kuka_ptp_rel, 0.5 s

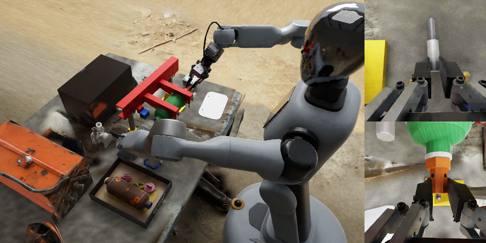R joints 4 28 -37 99 19 -25 -57, 539 -173 204, 32 48 -81, 94 -7 33, 20. L joints 143 67 -58 -67 -76 -17 42, 541 109 25, -4 -57 -82, -100 7 0, 14. Camera 40 778 1189, 32 -58 -75, -87 -49 1

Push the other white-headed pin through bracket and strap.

R: GRIP(0.0)
L: PTP_REL {A1 -14.64, A2 -7.37, A3 0.52, A4 -14.40, A5 1.57, A6 5.53, A7 2.16}
L: GRIP(0.0)
